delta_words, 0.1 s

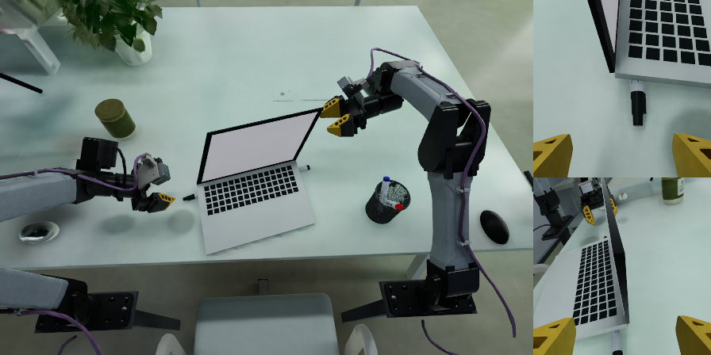R 170 561 506, -95 24 -21, -16 23 96, 60. L -255 655 347, 69 66 28, 34 5 -94, 59. Camera 720, 1 86 51, 100 -1 0

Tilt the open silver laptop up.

R right 14 up 19 away 15 tipaway 8 cw 2 tipright 1 open 1 L left 6 up 4 near 15 tipnear 2 tipright 2 open 1
